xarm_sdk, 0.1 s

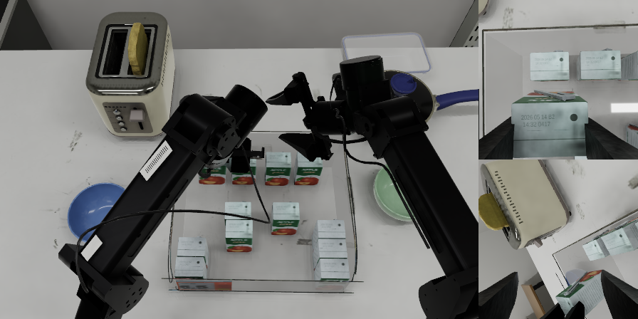R 451 -57 221, 37 75 -54, -46 -36 -81, 73. L 389 63 183, 38 8 -92, -2 -100 -9, 50. Camera -24 6 898, 50 1 -87, 0 -100 -1
right.set_servo_cartesian([451.1, -57.1, 221.0, -123.6, 12.2, -34.4])
right.set_gripper_position(711)
left.set_servo_cartesian([389.3, 62.7, 183.1, -174.6, -21.9, -2.9])
left.set_gripper_position(481)

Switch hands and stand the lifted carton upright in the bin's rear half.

right.set_servo_cartesian([442.0, -60.3, 216.9, -124.8, 11.3, -34.2])
right.set_gripper_position(712)
left.set_servo_cartesian([388.3, 63.8, 167.3, -174.4, -21.3, -3.0])
left.set_gripper_position(375)
